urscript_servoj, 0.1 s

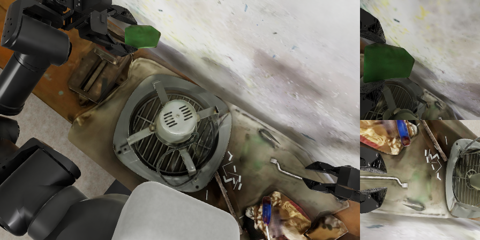R joints -39 -56 46 -85 -6 -6 82, 422 -246 117, -13 53 -84, 94 32 5, 25. L joints 8 47 30 -127 -2 59 -83, 408 375 257, 46 -50 -74, -76 -65 -3, 70. Camera 164 32 1105, 15 12 -98, 61 -79 0
servoj([-0.6868, -0.9782, 0.7942, -1.4819, -0.1101, -0.1079, 1.4229]) # right
rq_move(186) # right
servoj([0.1463, 0.8167, 0.5298, -2.2212, -0.0303, 1.0230, -1.4438]) # left
rq_move(62) # left

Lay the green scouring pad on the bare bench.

servoj([-0.7221, -0.9092, 0.7851, -1.1923, -0.0478, -0.2790, 1.4885]) # right
rq_move(188) # right
servoj([0.2185, 0.7550, 0.6736, -2.1255, -0.0593, 0.9775, -1.4423]) # left
rq_move(128) # left
